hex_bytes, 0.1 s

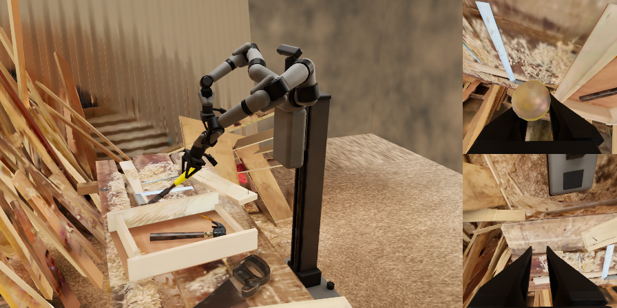R -126 677 2247, 0 100 -1, 21 -1 -98, 24. L -191 706 1691, -46 89 -4, 47 20 -86, 31. Camera 852, 0 34 94, 100 0 0

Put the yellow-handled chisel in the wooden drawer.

800800800800800800B9078594A7EE8157DF823FFF
